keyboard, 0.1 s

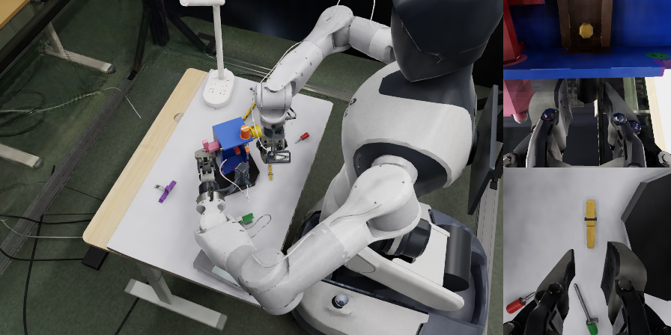R 66 1182 792, 1 97 -26, -100 0 -4, 26. L -135 1072 735, -14 -1 99, 0 100 1, 31. Camera 1244, 0 84 54, 100 0 0

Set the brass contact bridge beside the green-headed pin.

R> a1 w1 x1
